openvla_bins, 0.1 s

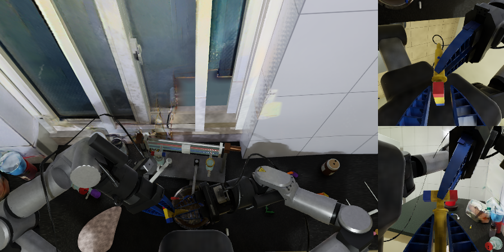R -33 251 890, -94 22 -26, -31 -87 38, 16. L -62 242 854, 64 58 50, 77 -46 -45, 27. Camera 1316, -2 -45 -89

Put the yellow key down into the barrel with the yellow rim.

128 128 128 128 128 128 0 127 128 128 128 128 128 69
